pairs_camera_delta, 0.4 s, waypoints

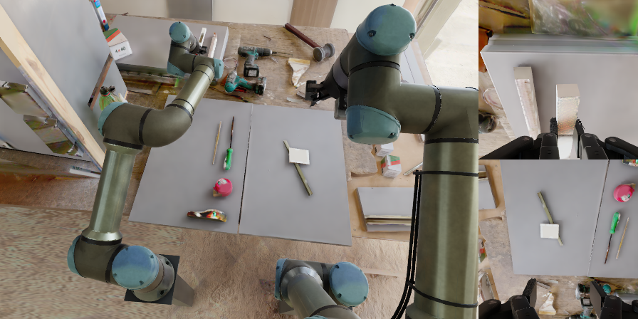R 220 -146 717, 0 14 99, -100 -7 1, 61. L -208 -522 1376, 6 -13 99, -99 -12 5, 19. Camera 1151, 2 -51 -86

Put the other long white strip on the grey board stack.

R: rotation rx=-0.1 ry=+0.0 rz=+0.0 grip=+1 | L: position x=-6 y=+2 z=+51 rotation rx=-0.1 ry=-0.2 rz=-0.3 grip=-19
